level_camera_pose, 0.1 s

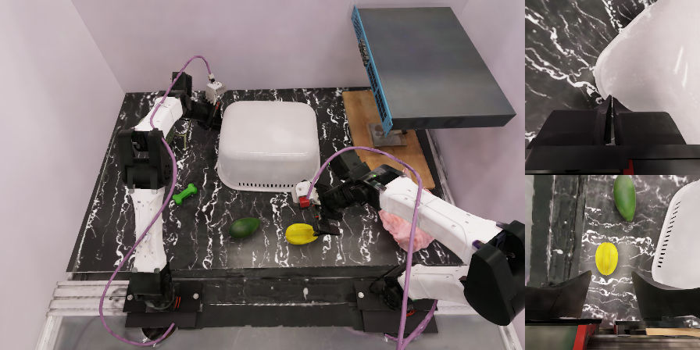R 116 744 296, -68 73 -10, -16 -2 99, 82. L -155 799 662, 70 64 32, 61 -29 -74, 0. Camera 852, -2 86 50, 100 2 0
R529686324432573490484498599082 L461700416570564532561471426000

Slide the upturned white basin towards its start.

R529687322433573487482501598083 L462698416569563534561474425000
